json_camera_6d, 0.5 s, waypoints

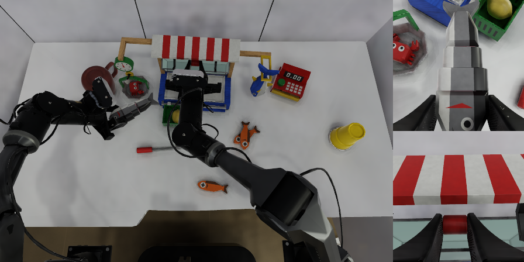R -4 -181 684, 6 -90 42, 100 6 -2, 22. L -221 -42 714, 45 0 89, 50 83 -26, 46. Camera 757, 0 -31 -95
{"right": {"position": [-0.004, -0.181, 0.684], "rotation": [0.012, -0.421, -0.907, 0.998, 0.064, -0.017], "gripper": 0.022}, "left": {"position": [-0.221, -0.042, 0.714], "rotation": [0.740, -0.558, -0.375, 0.496, 0.830, -0.256], "gripper": 0.046}}

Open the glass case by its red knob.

{"right": {"position": [-0.002, -0.200, 0.680], "rotation": [0.022, -0.393, -0.919, 0.998, 0.068, -0.006], "gripper": 0.016}, "left": {"position": [-0.221, -0.043, 0.714], "rotation": [0.741, -0.555, -0.377, 0.493, 0.832, -0.256], "gripper": 0.035}}
